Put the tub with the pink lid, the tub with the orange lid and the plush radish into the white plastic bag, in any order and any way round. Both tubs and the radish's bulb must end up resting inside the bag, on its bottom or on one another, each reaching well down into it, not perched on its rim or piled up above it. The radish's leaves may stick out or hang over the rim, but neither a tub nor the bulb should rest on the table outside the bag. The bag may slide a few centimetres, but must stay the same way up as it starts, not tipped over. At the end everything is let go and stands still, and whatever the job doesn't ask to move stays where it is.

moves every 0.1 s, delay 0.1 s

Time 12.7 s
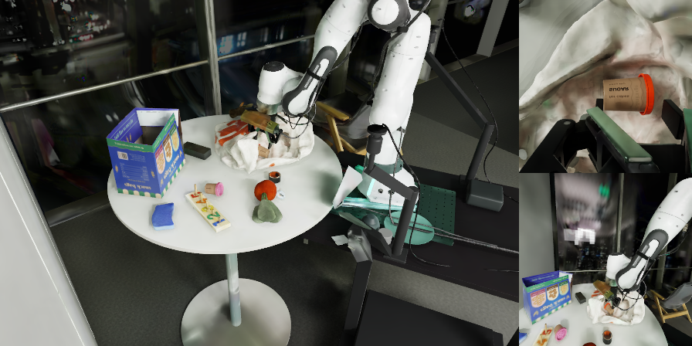C535 R501698589488598517413481546063e595560555

R513440484
R510446482499493497500
R506451480498488496500
R500460478498484495500
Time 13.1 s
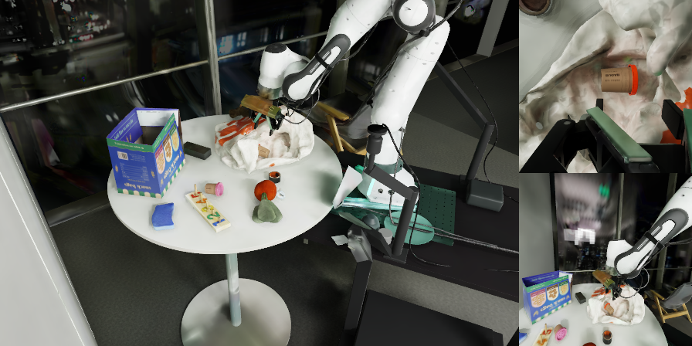C535 R503679585487597519411481542063e610558548

R494466477497483495500
R488475474497481495500
R484480472496480494500
R480487470496478494500
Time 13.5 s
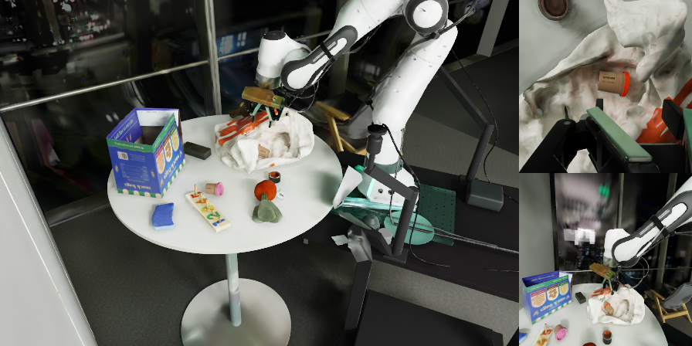C535 R500670578487598517405483526063e615558546

R476492469495477494500
R472498469495475493500
R469503468495473493500
R467507469495472493500
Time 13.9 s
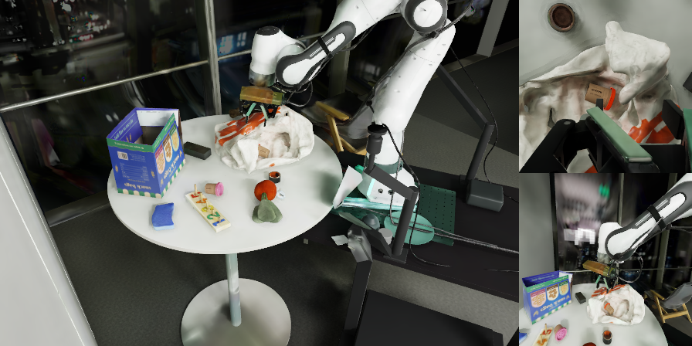C535 R493667570487598513401486503063e612558547

R467509468495472493500
R468511469495472493500
R468511469495472493500
R468512469495471494500
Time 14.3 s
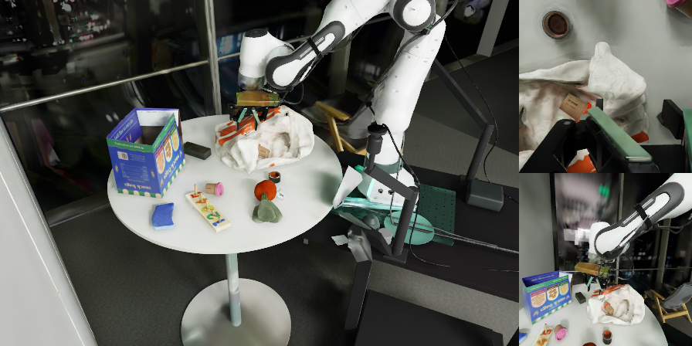C535 R486668562487599508403489480063e604558549

R468513469495471494500
R469514469494471495500
R469515468494471495500
R469517468494471495500
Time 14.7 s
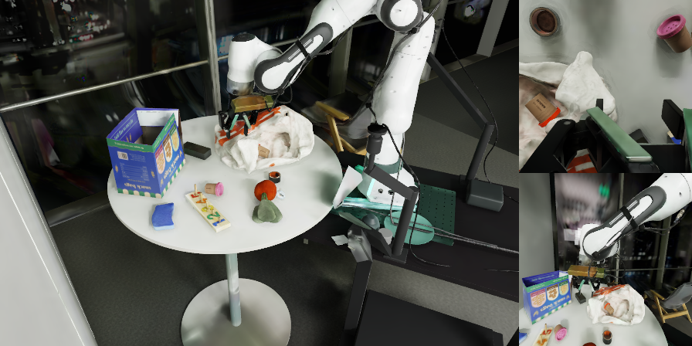C535 R478671554489599503412491454063e595560551

R468518467495471496500
R468521466495471496500
R467522465494471497500
R466526464494472498500
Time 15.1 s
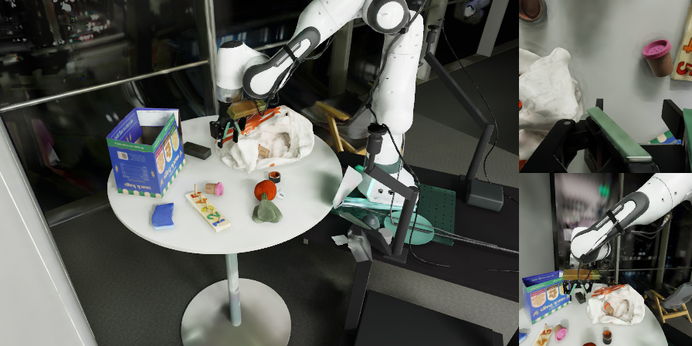C535 R470675547491600498427492432063e585562551

R467527466494474498500
R472523472494479499500
R476523476494483499500
R479522480495485500500
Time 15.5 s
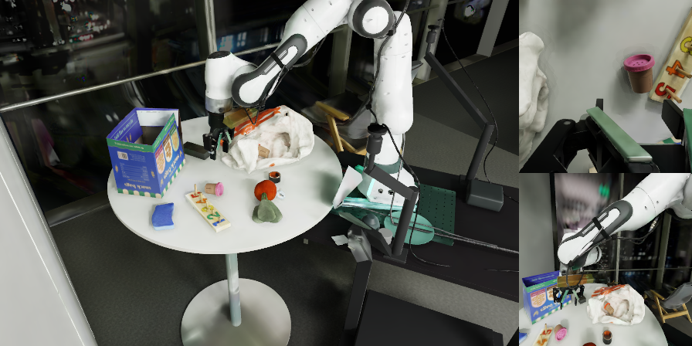C535 R463682539493600494445491417063e576566552

R482520483495487500500
R484518484495489501500
R487514487496492500500
R489512489496493500500
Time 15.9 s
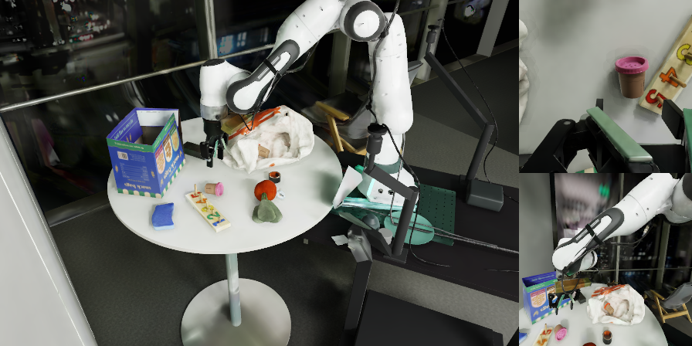C535 R460687536494600492454490412063e570568552

R491511490496494500500
R492512491496494501500
R492513491496494501500
R493514491496494501500
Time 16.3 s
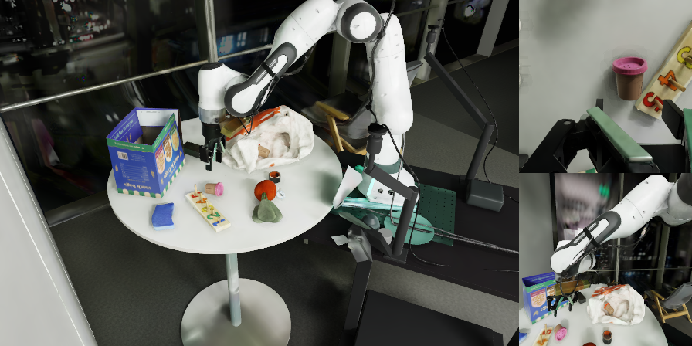C535 R459690535494599491459490409063e568570552

R494512491496495500500
R494509492496496500500
R494506493496497500500
R494504494496498500500
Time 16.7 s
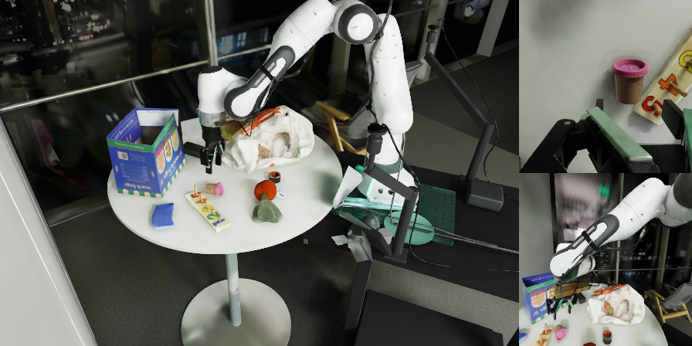C535 R459692534495599491462489408063e567571552

R494503494496498500500
R494503494496499500500
R495503495497499500500
R496503497
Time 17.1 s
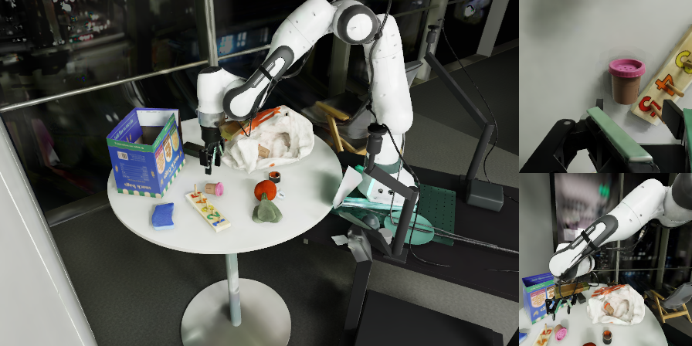C535 R458692533495599488463487408063e566571553

R498502498
R499500499
hold
hold
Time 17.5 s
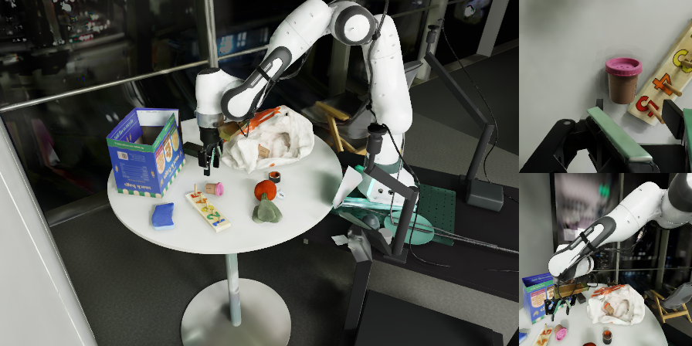C535 R457693533495599487463486408063e565572553

hold
R502499501
R502499501
R502499501
R502499501
R502499501
R502499501
R501514499500497500500
R500526498500495500500
R500529498500494500500
R499533497500495500500
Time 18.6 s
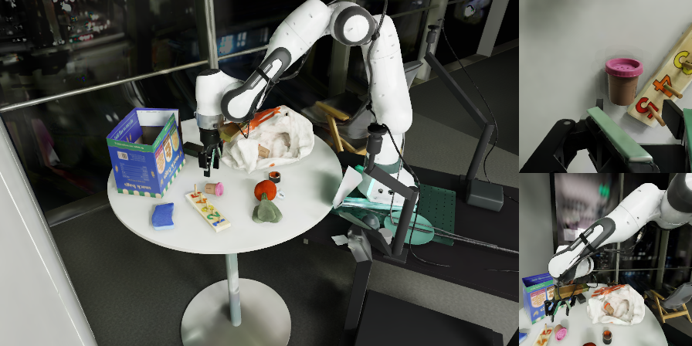C535 R457695532495599487465486407063e564573553

R498532497500496501500
R497529497501497501500
R498525498
R498519498
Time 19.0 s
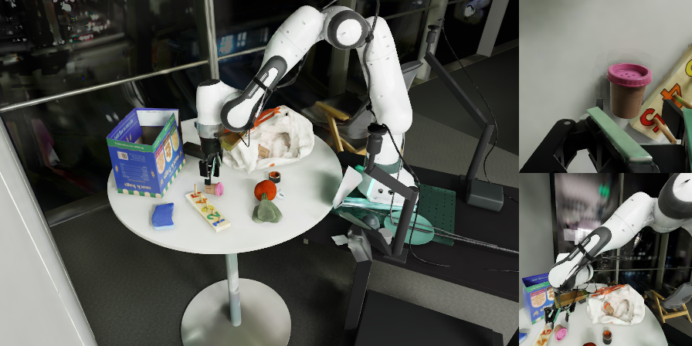C535 R457704532496599485467485407063e559576554

R498516499
R498514499
R498514499502498501500
R498514499502498501500
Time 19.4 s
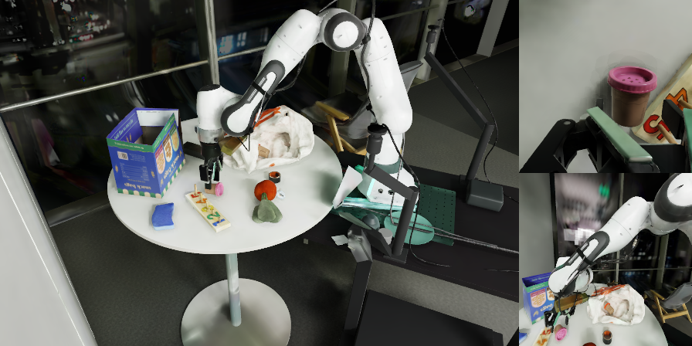C535 R457707531496599485467484407063e558577554

R498515499502498501500
R499514499502498500500
R499511499502498500500
R498508499503498501500
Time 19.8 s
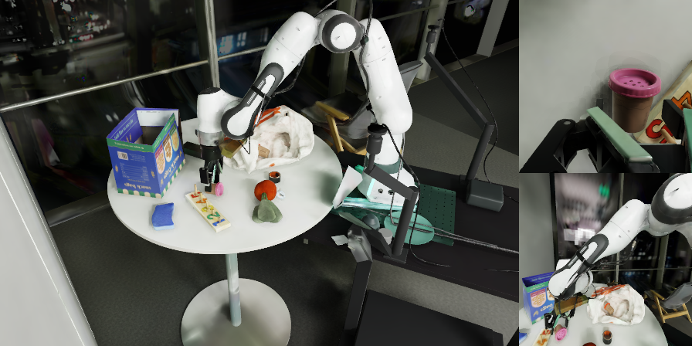C535 R457710531496599485467484407063e556578554

R497506499503498501500
R497505500503498501500
R498505500502498501500
R498504501
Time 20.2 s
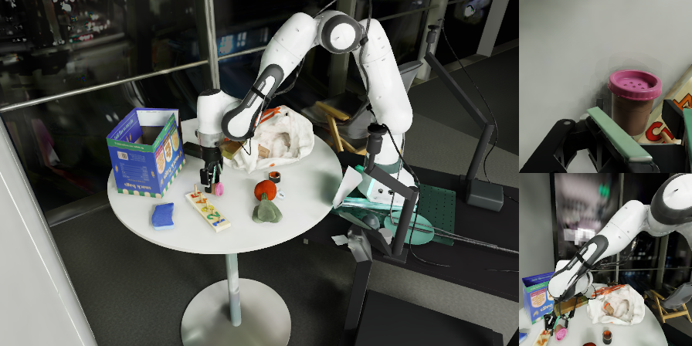C535 R457710531495599486469485406063e556579554

R498503501
R499502501
hold
hold
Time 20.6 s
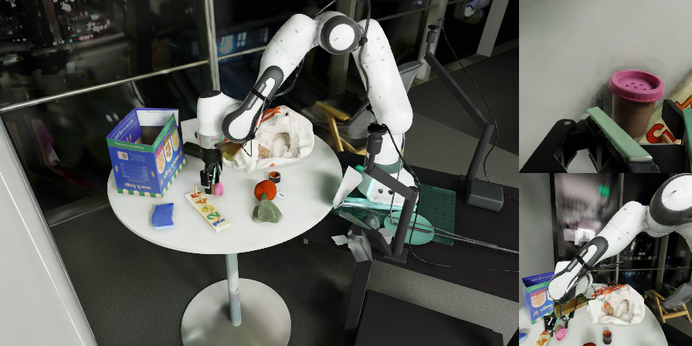C535 R457711531495599486470485406063e555579554

hold
hold
R499499501501500500460
R500500500501500500460
